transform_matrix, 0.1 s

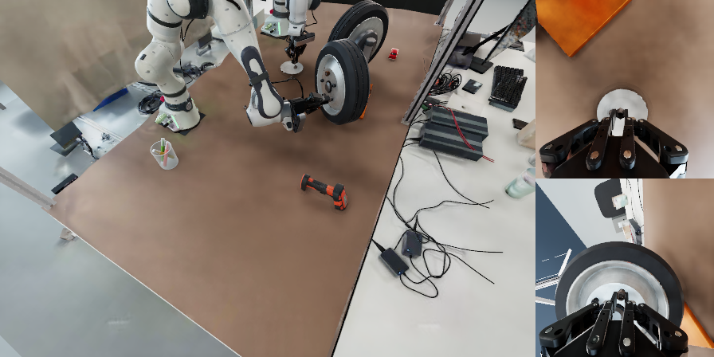R 624 -245 170, 69 73 2, -20 21 -96, 20. L 293 128 73, 0 0 -100, -51 -86 0, 21. Camera 853 -1130 863, -29 48 -83, 87 50 -2
right matrix: 0.701 -0.197 0.686 0.624 -0.653 0.209 0.728 -0.245 -0.287 -0.958 0.018 0.170; gripper: 0.020
left matrix: 0.858 -0.513 0.001 0.293 -0.513 -0.858 0.001 0.128 0.000 -0.001 -1.000 0.073; gripper: 0.021

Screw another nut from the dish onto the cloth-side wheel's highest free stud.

right matrix: 0.462 -0.566 0.683 0.627 -0.423 0.536 0.730 -0.243 -0.780 -0.626 0.008 0.172; gripper: 0.000
left matrix: 0.858 -0.514 0.001 0.293 -0.514 -0.858 0.000 0.128 0.001 -0.001 -1.000 0.072; gripper: 0.000
